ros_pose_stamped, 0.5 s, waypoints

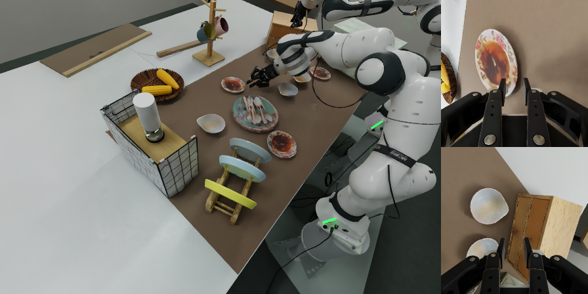R 733 -260 259, 38 -41 -83, 57 -61 56, 30. L 700 123 45, 57 39 -73, -59 -42 -69, 28. Camera 263 988 723, 31 -50 -81, -74 -66 11
right_pose: {position: {x: 0.7333, y: -0.2604, z: 0.2587}, orientation: {x: 0.890, y: 0.351, z: 0.105, w: 0.272}}
right_gripper: {position: 0.0301}
left_pose: {position: {x: 0.7004, y: 0.1226, z: 0.0449}, orientation: {x: -0.824, y: 0.429, z: -0.175, w: 0.325}}
left_gripper: {position: 0.0277}

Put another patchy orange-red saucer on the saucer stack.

right_pose: {position: {x: 0.7336, y: -0.2603, z: 0.2586}, orientation: {x: 0.890, y: 0.350, z: 0.105, w: 0.273}}
right_gripper: {position: 0.0294}
left_pose: {position: {x: 0.7063, y: 0.1188, z: 0.0472}, orientation: {x: -0.813, y: 0.442, z: -0.181, w: 0.334}}
left_gripper: {position: 0.0274}
